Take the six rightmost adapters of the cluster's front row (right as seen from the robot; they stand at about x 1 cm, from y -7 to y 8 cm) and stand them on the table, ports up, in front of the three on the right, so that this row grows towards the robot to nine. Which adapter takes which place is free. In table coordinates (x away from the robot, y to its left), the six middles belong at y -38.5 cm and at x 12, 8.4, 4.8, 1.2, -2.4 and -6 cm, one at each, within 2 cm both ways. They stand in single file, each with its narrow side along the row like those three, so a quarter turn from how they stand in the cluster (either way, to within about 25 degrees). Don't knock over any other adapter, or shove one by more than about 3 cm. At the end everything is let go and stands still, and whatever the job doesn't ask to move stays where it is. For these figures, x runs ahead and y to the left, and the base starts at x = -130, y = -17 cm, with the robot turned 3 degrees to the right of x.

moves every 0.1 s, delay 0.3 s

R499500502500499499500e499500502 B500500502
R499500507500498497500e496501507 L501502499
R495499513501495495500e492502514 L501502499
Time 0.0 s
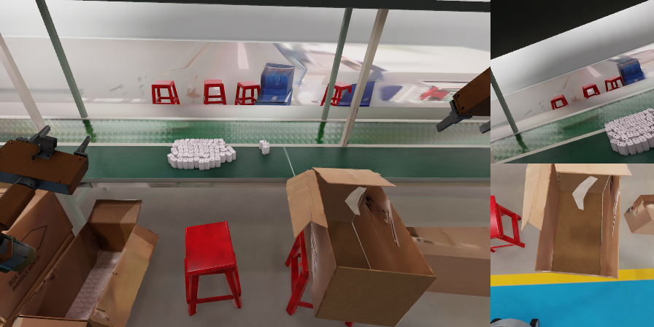C534 R616551364500583556600501499084e686520291 L386570386501476597594533508084e329625265 E500534

R492500520501492493500e488504521
R489502525500491490500e483507528
R485505529500489489500e478511535
R481508532499487489500e475517538
R479514534498486488500e471523540
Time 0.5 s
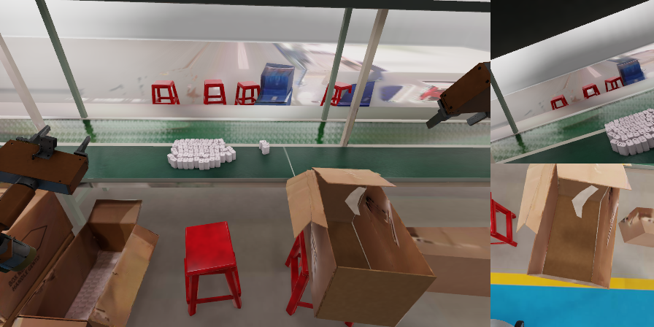C534 R612551372503582557599489511084e681522300 L386570386501476597594533508084e329625265 E500534

R477521534497486488500e468530541
R477529533495486489500e466538539
R477536530493486491500e465545536
R479544527491486492500e464552532
R482553522490487493500e464558526
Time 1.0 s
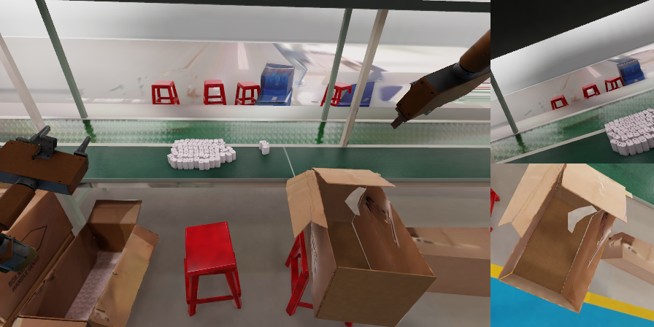C534 R601558390506583555587469538084e666536319 L386570386501476597594534508084e329625265 E500534

R484560516488488494500e464561520
R488566510486489495500e464563513
R491570503485490497500e466563506
R494572496484490498500e469562500
R497571490484491499500e471558495
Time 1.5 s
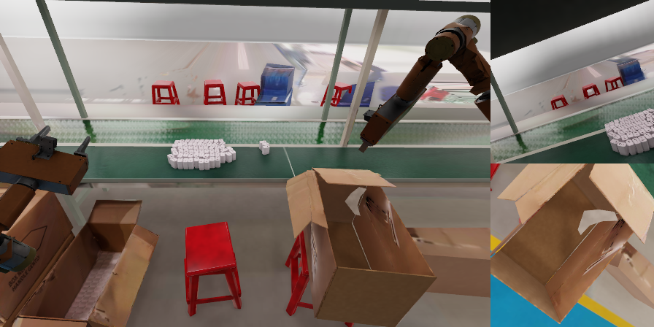C534 R592585401505592540570469564084e647564332 L386570386501476597594534508084e329625265 E500534

R499569485484493500500e474553491
R500563482485494500500e477547488
R500555481486495501500e481539488
R501545482488496501500e485531488
R502533485492498501500e490523490
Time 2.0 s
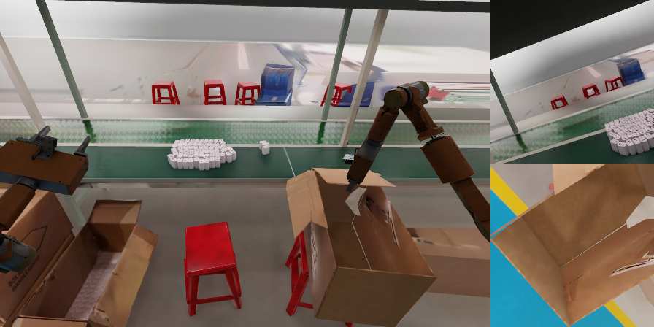C534 R590620396502599513558488581084e633592331 L386570386501476597594534508084e329625265 E500534

R501519491496499501500e495513494
R502507496e498504498
R502501499
hold
hold
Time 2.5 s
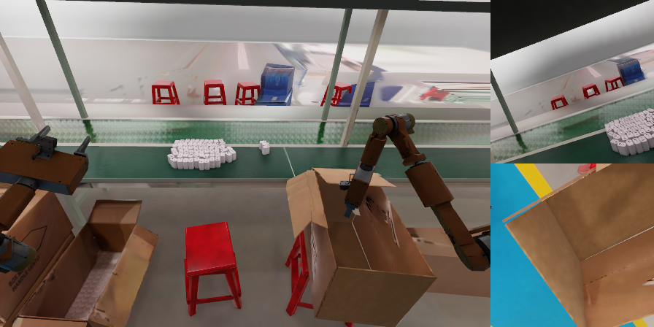C534 R590635389499600500554500584084e627604327 L386570386501476597594534508084e329625265 E500534

R502501500
B505501503
B509501506
B514502508
B518503510
B519503511
B519504511
B519504511
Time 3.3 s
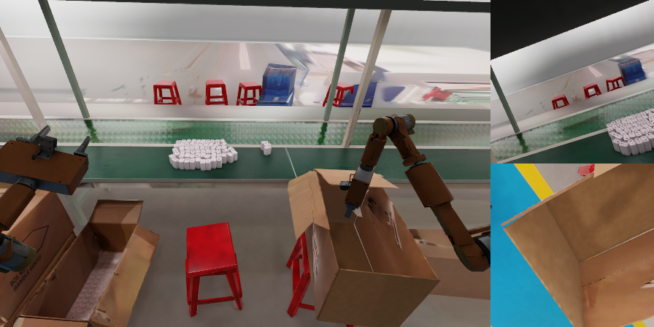C534 R589635391499600500554500584084e626604328 L385570387500476597594534508084e328625265 E500534

B519504511
B519504511
B519503511
B519503512
B519503512
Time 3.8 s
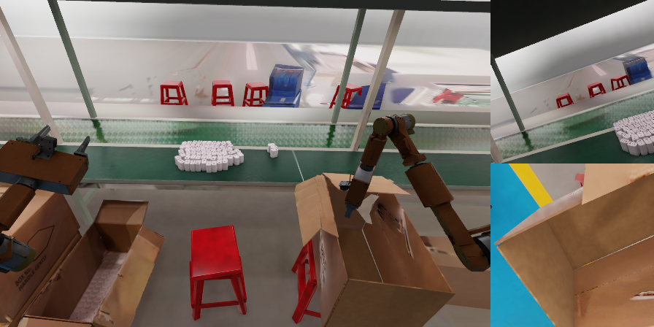C534 R590637392499600500554500584084e628605329 L387572388500476597594534508084e330626266 E500534

B519503511
B519504511
B519504511
B519504511
B519504512
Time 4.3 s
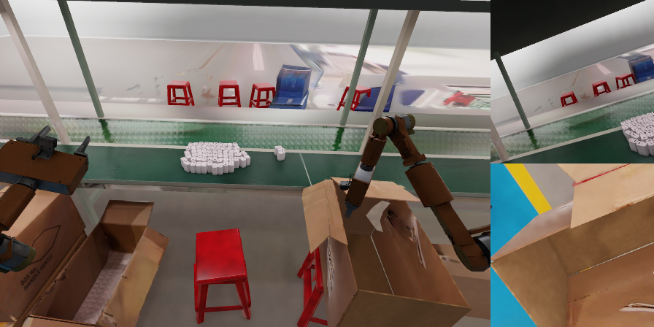C534 R591637391499600500555500584084e627605328 L387572390501476597594534507084e329626268 E500534

B519504512
B519503511
B519503511
B519503511
B519503511
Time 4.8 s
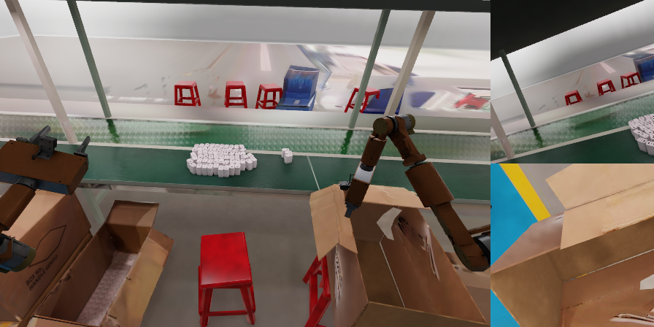C534 R588635394499600500553500585084e626603331 L385570389500476597594534508084e329624268 E500534

B519504511
B519504512
B519504511
B519504512
B519503512
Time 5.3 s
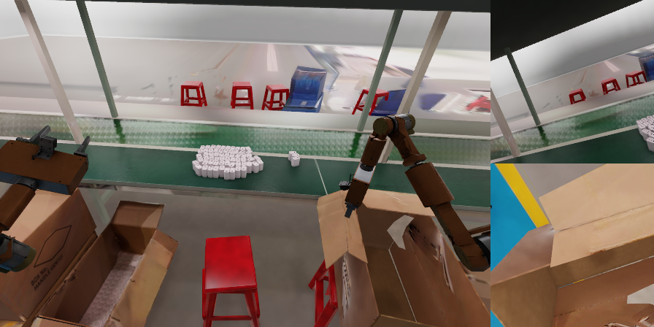C533 R588636392499600500554500584084e626605329 L385571389500476597594534508084e328626267 E500534

B519503511
B519503512
B519504511
B519504511
B519504511
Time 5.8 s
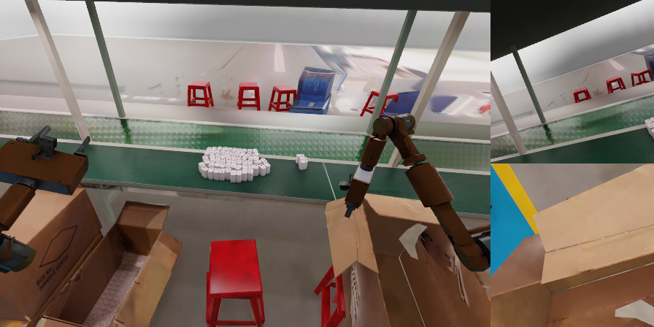C533 R588637394499600500554500584084e625606331 L384573389500476597594534508084e328627267 E500534

B519503511
B519503512
B519503512
B519504511
B519504511
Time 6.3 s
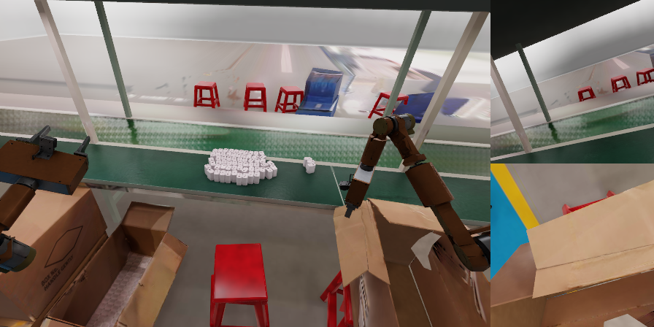C534 R588632386499600500555500584084e625601323 L385567385502476597594534507084e326622264 E500534

B519504511
B519503511
B519503512
B519503512
B519503511
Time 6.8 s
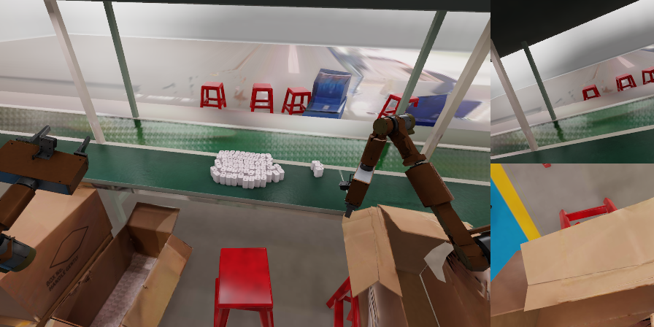C534 R591636392499600500554500584084e628605328 L387571389501476597594534507084e330626268 E500534

B519504511
B519504511
B519504511
B519503511
B519503511
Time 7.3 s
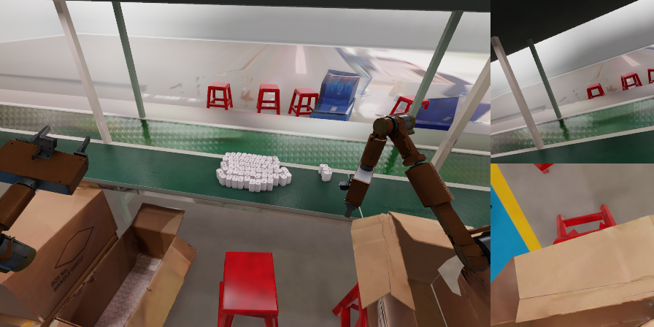C534 R588635392499600500553500585084e626603329 L384570386500476597594534509084e328624264 E500534

B519503511
B519503512
B519504512
B519504512
B519504511
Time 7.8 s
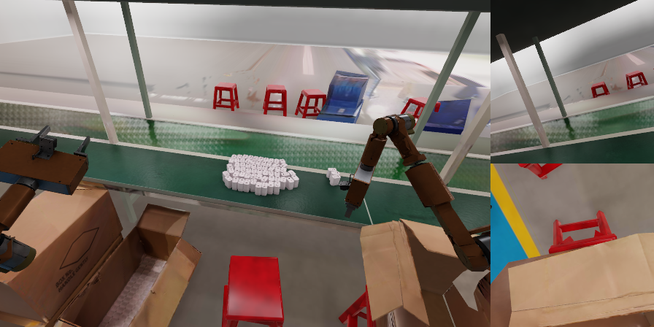C534 R589637391499600500554500584084e627605328 L386572387500476597594534508084e329626265 E500534

B519503511
B519503511
B519503511
B519503511
B519503511
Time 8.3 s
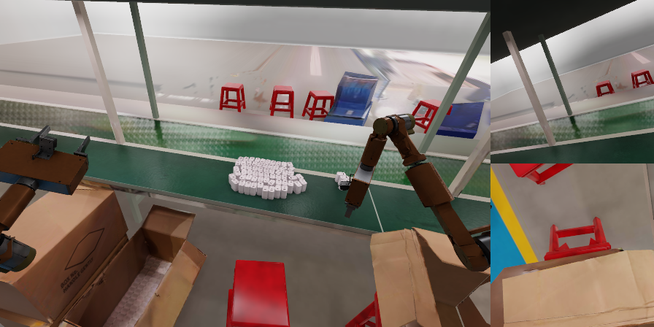C534 R588636392499600500554500584084e626605329 L385572388500476597594534508084e328626266 E500534

B519503511
B519503511
B519504512
B519504512
B519504511
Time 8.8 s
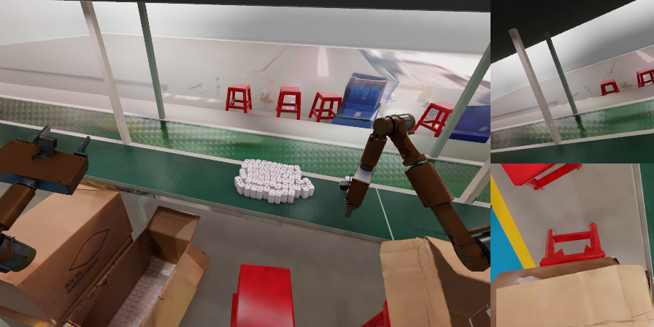C534 R589636390499600500554500584084e626604326 L386571387501476597594534508084e328625266 E500534

B519503511
B519503511
B519503511
B519503512
B519503512
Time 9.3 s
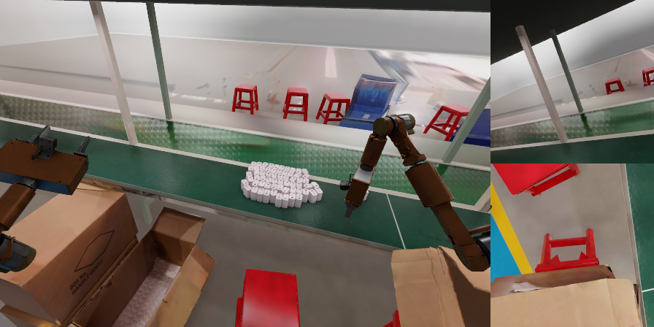C534 R589641390499600500554500584084e627610327 L386576385500476597594534508084e329631263 E500534

B519503511
B519503511
B519503511
B519504511
B519504512
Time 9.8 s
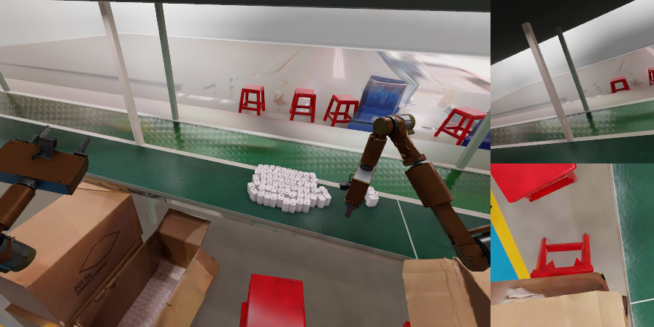C534 R586633397499600500554500584084e624601334 L383568393500476597594534508084e326622272 E500534

B519504512
B519503511
B519503511
B520503511
B520503511
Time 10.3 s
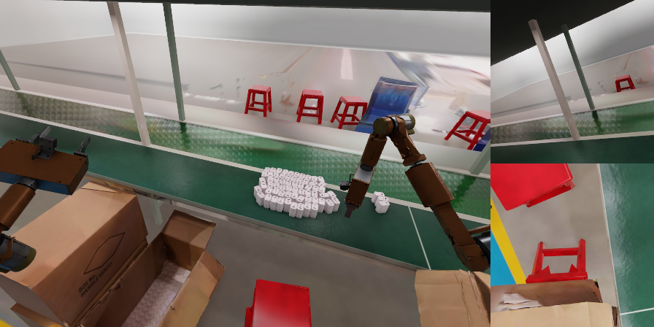C534 R584633391499600500554500584084e622602328 L381569388501476597594534508084e324623267 E500534

B520503511
B519503512
B519503512
B519503511
B519503511
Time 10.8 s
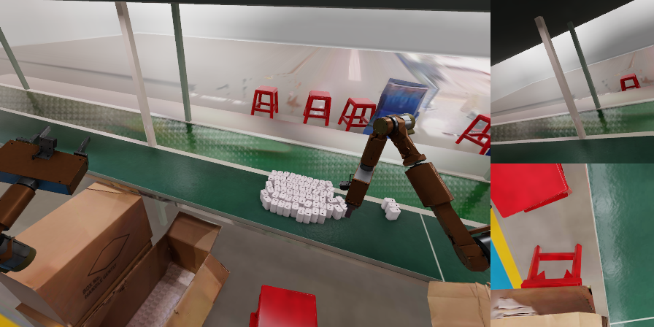C534 R586631390499600500554500584084e624600326 L383566387501476597594534507084e326621266 E500534

B519503511
B519503511
B519503512
B519503512
B519503511
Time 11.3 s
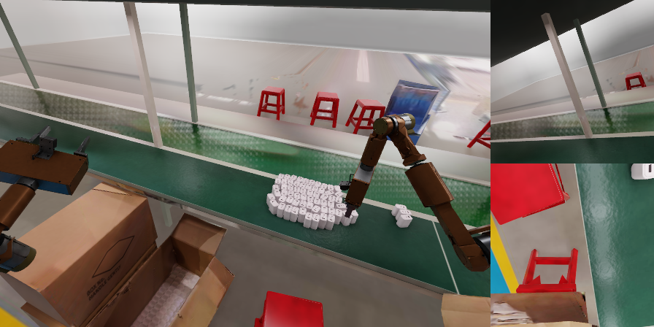C534 R587637391499600500555500584084e624606327 L384573390502476597594534507084e326627269 E500534

B519503511
B519504511
B519504511
B520503511
B520503511
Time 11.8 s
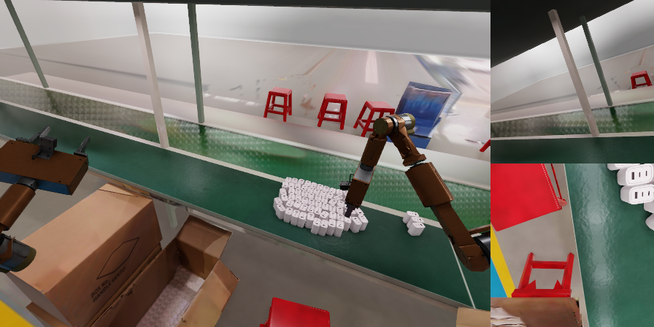C534 R589636390499600500554500584084e626605326 L386571387501476597594534507084e328626266 E500534

B520503512
B519503511
B519503511
B519503512
B519503511
